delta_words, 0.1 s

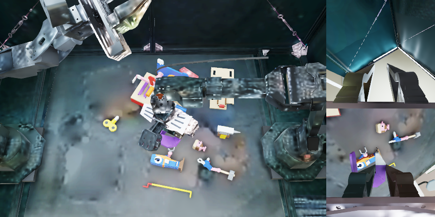R 50 794 317, 23 95 -20, 79 -30 -54, 19. L -24 309 367, 84 -46 27, -43 -29 85, 22. Camera 961, 1 89 45, 100 -1 0

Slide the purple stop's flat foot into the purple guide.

R right 17 up 8 away 5 cw 6 tipright 2 close 19 L left 3 up 25 near 19 tipnear 1 ccw 3 tipright 4 open 1
